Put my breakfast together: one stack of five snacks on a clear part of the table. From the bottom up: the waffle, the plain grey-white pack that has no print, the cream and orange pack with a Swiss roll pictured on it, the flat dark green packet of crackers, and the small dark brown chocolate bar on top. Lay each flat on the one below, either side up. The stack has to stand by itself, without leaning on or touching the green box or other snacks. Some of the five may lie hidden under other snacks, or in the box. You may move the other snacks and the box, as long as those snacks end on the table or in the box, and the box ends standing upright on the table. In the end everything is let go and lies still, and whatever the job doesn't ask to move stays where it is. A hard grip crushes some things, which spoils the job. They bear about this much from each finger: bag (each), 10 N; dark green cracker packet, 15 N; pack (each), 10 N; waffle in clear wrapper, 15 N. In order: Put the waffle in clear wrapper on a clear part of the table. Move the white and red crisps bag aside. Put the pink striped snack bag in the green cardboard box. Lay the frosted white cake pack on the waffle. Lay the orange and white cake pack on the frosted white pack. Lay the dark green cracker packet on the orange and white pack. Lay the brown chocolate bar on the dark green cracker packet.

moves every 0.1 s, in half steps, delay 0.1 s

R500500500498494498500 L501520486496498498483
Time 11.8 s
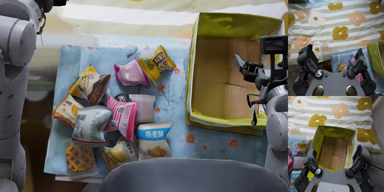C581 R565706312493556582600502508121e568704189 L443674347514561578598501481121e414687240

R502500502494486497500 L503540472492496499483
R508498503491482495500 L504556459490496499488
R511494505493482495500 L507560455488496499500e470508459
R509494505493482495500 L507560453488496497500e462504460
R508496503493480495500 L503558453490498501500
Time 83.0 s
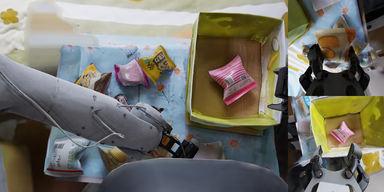C581 R575719288438577516525500597086e621614223 L501735258514599499443507418078e428630276

L576498478
L547500487
L547500487
L559502484
L576500478e557534492
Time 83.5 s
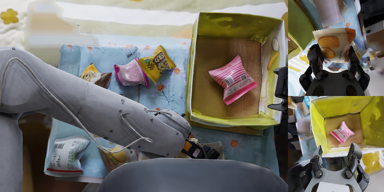C581 R575719288438577516525500597086e621614223 L514735254514599499443507418078e439633277

L547500487e532526495
L549500485
L559500484
L568498477
L547500485
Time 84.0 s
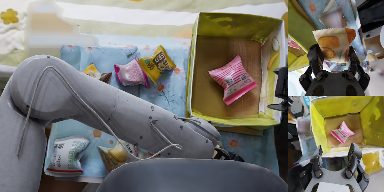C581 R575719288438577516525500597086e621614223 L529735250514599499443507418078e451639275

L535512490
L527520493e519532488
L523522492e515536488
L521518492
L514510495
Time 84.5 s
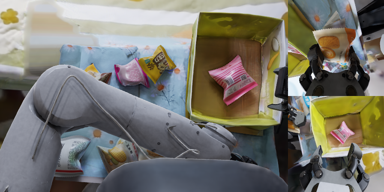C581 R575719288438577516525500597086e621614223 L536739248514599499443507418078e458644272

L506510497
L502514500
L502516500
L500516500e493526495
L500516498e493528495
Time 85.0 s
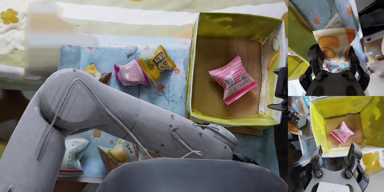C581 R575719288438577516525500597086e621614223 L537742248514599499443507418077e459647271

L500512498
L502506500
L502502502
hold
hold
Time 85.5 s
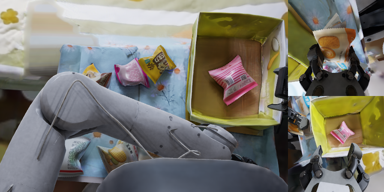C581 R575719288438577516525500597086e621614223 L537744247514599499443507418077e459650270

hold
L500500500498500500520
L500500500498500500520
L500500500498498500514
hold
hold
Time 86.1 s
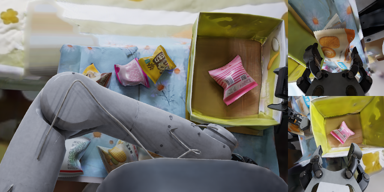C581 R575719288438577516525500597086e621614223 L538744247514599498443506418096e459650270

hold
hold
L500476502
L500452500
L490434505
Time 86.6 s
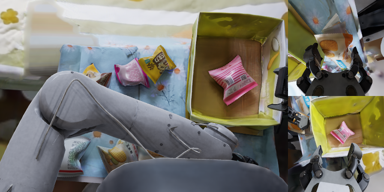C581 R575719288438577516525500597086e620614223 L537741247514599497444506417096e458649271

L479430510
Re493490509 L477442512e465480514
Re491490511 L461468516502498500500e455490513
L442490520500496502500
L431500527
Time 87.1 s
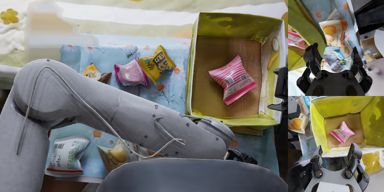C581 R575719288438577516525500597086e620613224 L531729250514599498445506417096e449643274

L429500528500496502500
L428500526
L430500525500498502500
L430500523500496504500
Re491490511 L430500525
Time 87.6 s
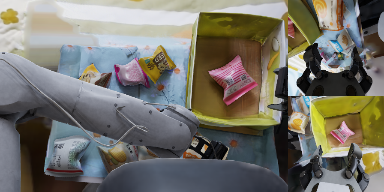C581 R575719288438577516525500597086e620613224 L513729257512599498448505415096e433640276

Re491490511 L430500525500498502500e429498491
L428500526500496502500e428500487
L430502521500496502500
L432502523500496502500
L430500523
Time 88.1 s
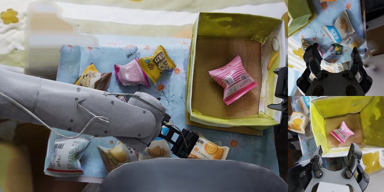C581 R575719288438577516525500597086e619612226 L496729263511599498450504413096e416638273

L430500525500496502500
L430500523
L430502525500496502500
Re493492509 L428506526500496504500e440502466
Re493492509 L432508523500496504500e444504466
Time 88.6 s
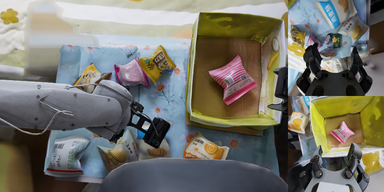C581 R575719288438577516525500597086e618612226 L479729270509600499453503412096e401635267

L440524518500494502500
L448538518500494502500
L449544513498494504500
L469528507
L486528501
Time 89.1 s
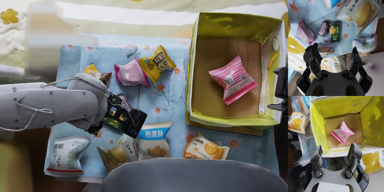C581 R575719288438577516525500597086e618611227 L466736275507600500457503410096e392637261

L496534498
L498536496
L500528498
L500522498500498500500
Re493494509 L498520498
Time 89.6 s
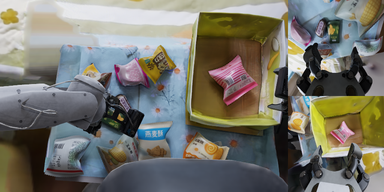C581 R575719288438577516525500597086e618611227 L465743275507600500458502410096e393640261

Re493492509 L500518498
L500516498
L500516498
L500516498
L500510498
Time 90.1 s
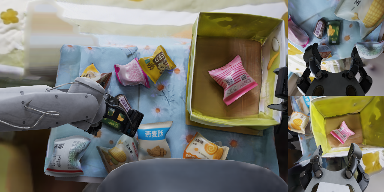C581 R575719288438577516525500597086e617610228 L464747275507600500458503409096e394642261

L500504498
hold
hold
L502512500500500504476
L504524502503498506476
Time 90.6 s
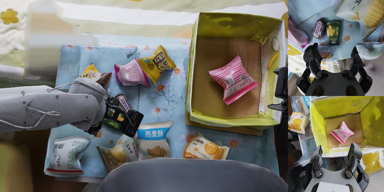C581 R575719288438577516525500597086e617610228 L464748275506600500458502409093e394643261

L504538502502498504483
L502544502502498504500
L500532498
L502526498
L500526500
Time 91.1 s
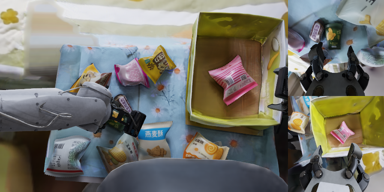C581 R575719288438577516525500597086e617610228 L465756276503600502460503409073e398647263

L500524498
L500514498
L502512500
L502514500
L500516498
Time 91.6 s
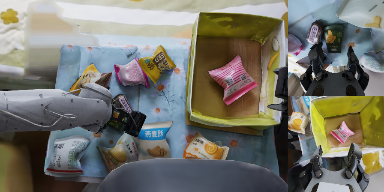C581 R575719288438577516525500597086e617610228 L465760276503600502460503408073e400650263

L500516498
L500516500
L500512500
L500506500
hold
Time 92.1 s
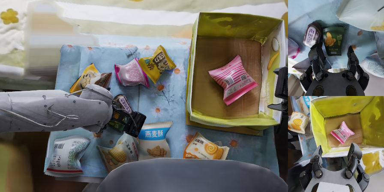C581 R575719288438577516525500597086e617610228 L465763276503600502460503408073e401652263

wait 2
L500500498500500500495
L500500500500500500495
L500500500500500502493
L500500498500500500493
L500500500500500500493
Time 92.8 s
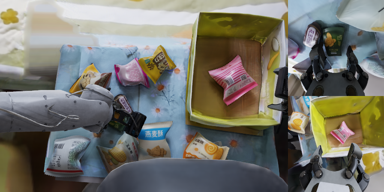C581 R575719288438577516525500597086e617610228 L465764276503600502460503409066e402652264

L500500500500500500493
L500500500500500500493
L500500500500500500493
L500500500500500500493
L500500500500500500493
